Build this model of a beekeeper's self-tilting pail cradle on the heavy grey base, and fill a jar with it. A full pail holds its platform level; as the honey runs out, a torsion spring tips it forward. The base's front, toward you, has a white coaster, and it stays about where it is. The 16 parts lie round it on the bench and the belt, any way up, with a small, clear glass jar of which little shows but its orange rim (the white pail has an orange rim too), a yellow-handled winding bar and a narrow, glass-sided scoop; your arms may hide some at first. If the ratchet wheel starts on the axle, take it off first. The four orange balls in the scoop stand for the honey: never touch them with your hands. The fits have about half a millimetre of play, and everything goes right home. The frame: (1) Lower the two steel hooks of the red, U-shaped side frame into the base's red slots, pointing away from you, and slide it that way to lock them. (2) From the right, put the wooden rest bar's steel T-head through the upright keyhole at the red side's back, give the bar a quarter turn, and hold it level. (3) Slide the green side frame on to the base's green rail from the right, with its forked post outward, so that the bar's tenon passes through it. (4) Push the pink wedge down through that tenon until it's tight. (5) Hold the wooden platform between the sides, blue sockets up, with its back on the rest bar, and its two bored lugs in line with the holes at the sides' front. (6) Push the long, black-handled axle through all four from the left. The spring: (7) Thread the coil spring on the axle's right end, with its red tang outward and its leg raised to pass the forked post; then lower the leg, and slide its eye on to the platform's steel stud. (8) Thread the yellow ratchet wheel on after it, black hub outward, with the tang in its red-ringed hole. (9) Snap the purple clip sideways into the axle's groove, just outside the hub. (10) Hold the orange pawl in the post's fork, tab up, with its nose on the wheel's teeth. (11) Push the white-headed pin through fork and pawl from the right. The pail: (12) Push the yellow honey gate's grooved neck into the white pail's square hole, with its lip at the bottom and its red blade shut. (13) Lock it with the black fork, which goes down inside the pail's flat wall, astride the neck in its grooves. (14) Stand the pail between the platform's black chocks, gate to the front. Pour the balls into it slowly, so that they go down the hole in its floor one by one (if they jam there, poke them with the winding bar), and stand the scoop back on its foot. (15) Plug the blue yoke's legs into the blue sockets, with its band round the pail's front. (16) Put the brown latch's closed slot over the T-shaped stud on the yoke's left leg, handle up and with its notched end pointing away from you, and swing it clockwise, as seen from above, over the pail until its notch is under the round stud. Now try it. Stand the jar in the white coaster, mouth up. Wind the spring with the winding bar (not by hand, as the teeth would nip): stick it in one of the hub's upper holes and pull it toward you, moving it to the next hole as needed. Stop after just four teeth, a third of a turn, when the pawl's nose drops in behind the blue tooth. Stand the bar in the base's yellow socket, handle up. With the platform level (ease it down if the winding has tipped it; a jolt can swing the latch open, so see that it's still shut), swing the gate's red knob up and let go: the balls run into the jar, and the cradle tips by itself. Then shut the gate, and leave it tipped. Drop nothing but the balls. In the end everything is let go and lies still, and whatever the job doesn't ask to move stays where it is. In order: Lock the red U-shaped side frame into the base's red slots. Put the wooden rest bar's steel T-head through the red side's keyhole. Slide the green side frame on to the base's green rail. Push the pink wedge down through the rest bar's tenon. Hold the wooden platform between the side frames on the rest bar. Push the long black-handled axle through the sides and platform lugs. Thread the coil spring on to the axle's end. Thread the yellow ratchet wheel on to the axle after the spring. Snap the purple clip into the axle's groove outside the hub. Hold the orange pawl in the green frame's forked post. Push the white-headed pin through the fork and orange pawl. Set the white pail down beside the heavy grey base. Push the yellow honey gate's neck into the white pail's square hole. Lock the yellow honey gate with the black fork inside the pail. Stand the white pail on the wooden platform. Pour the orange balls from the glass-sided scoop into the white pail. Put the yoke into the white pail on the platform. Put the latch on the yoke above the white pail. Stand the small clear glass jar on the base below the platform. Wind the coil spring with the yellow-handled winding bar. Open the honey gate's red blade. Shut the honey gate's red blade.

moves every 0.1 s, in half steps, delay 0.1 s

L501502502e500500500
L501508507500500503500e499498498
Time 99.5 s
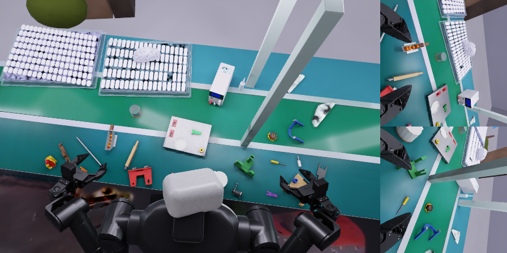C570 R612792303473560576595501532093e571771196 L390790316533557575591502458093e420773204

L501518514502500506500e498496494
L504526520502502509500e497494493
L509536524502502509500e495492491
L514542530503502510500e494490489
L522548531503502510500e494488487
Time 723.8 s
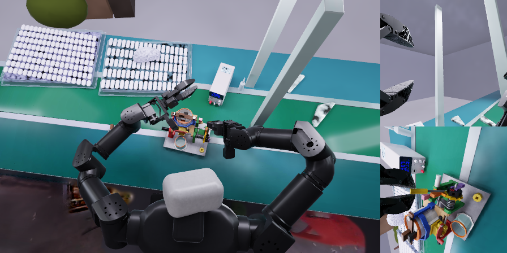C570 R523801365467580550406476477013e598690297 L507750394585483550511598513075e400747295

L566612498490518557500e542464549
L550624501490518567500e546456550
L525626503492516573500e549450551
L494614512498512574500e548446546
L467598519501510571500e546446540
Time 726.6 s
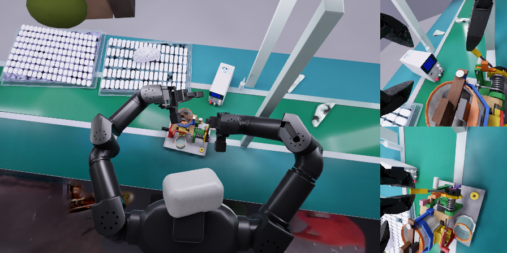C570 R523802367483590539402483498013e588688302 L508795398563570534424564509075e419728313

R499506493
R500504497
R502504496
R502502496
hold
R502502496
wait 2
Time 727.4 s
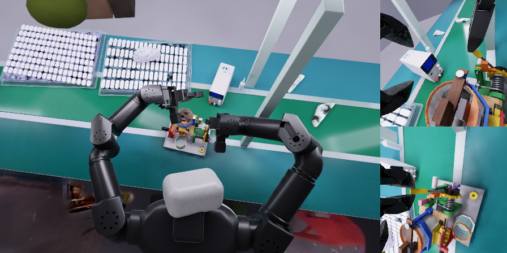C570 R523803367483590539402483497013e588688302 L508795398563570534424564509075e419728313

hold
R502504499
R500506497
R500506497
R499506496
R499508496
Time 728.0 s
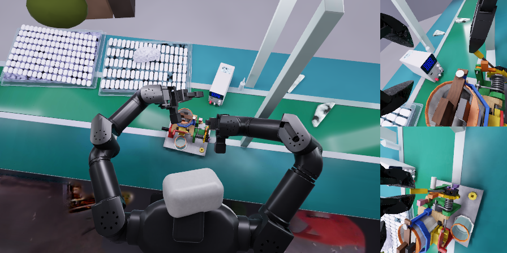C570 R523804366483590539401483497013e588689303 L508795398563570534424564509075e419728313

R499508496
R501508494
R499506496
R498506494
R499508496
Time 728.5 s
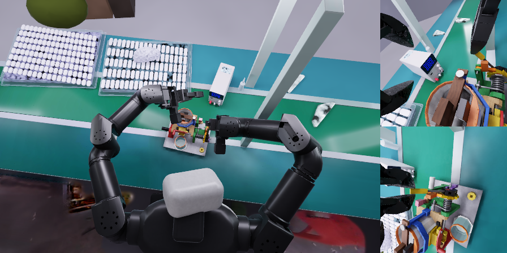C570 R523805365483590539402483497013e588689303 L508795398563570534424564509075e419728313

R501508494
R499508496
R499508496
R499508496
R499506496
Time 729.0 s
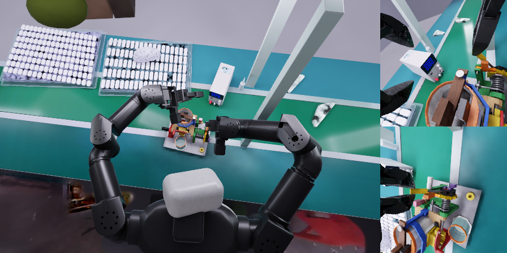C570 R523807365483590539402483497013e588690303 L508795398563570534424564509075e419728313

R499504496
R499504496
R500504497
R500504497
R500504497
R500504497
R500504497
R500504497
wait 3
R498496488511490501490
R495488478524482504490
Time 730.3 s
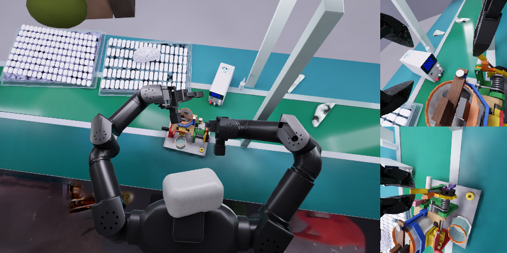C570 R523807365483590541402483495013e588690303 L508795398563570534424564509076e419728313

R498490478515488503490
R498494481511492501490
R496494485516488500490
R496494483518486501490
R498494481518488501490
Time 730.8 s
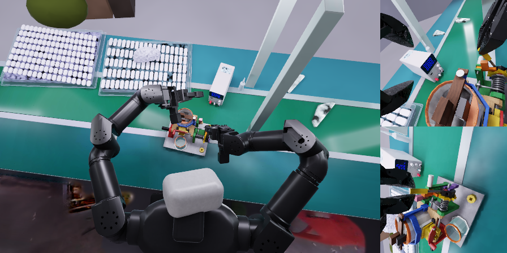C570 R522805361475580554404484479013e594691300 L508795398563570534424564509076e419728313

R496494480517488499490
R496496480517488499490
R498496481517488499490
R498498481516488500490
R496498480516488497490
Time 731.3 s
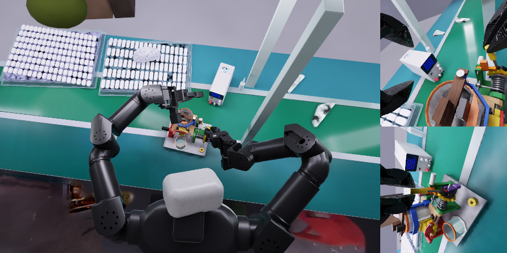C570 R521803358469571563406489467013e596693299 L508795398563570534424564509076e419728313

R496500480516488497490
R496500480516486497490
R496500480517486496490
R496502480517486496490
R496504480516488495490
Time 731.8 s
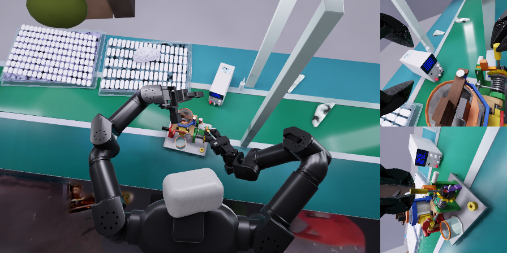C570 R520802354463561570411498455013e597697299 L508795398563570534424564509076e419728313

R498504481516488495490e513528494
R496504483516486495490e521530491
R498504481515488496490
R496506483516488495490
R496506483516486495490
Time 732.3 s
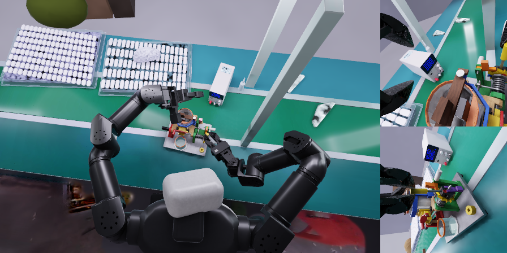C570 R519802350457551574417510446013e599703299 L508795398563570534424564509076e419728313

R497506484515486493490e514524491
R497506484517488492490e517526489
R497506484517488492490
R497508484517488492490
R497508484517488492490
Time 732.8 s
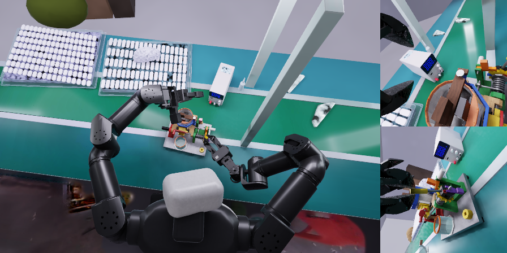C570 R517803345451541577426525438013e601709298 L508795398563570534424564509076e419728313

R497510484515488490490e511520491
R499510486515488490490e514520489
R499508486515488490490
R499510486515488490490
R497512487516488487490
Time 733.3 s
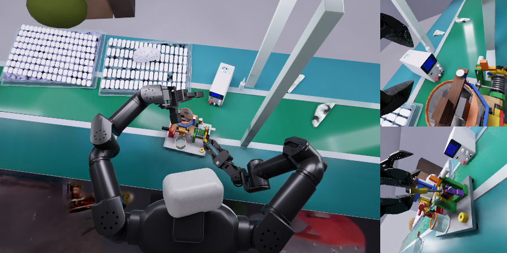C570 R516804342445534576435541435013e602714297 L508795398563570534424564509076e419728313

R497512487516490487490
R497512487516490487490e507518492
R499512486516488487490e511518488
R498512488514490489490
R498512488516490487490
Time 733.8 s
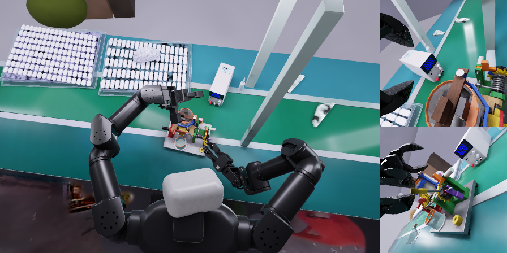C570 R515806338442529576446555437013e601717297 L508795398563570534424564509076e419728313

R498514488516490487490
R498514488516490487490
R498514488516490485490e500514497
R500516490516490485490e503514495
R500514490513492487490
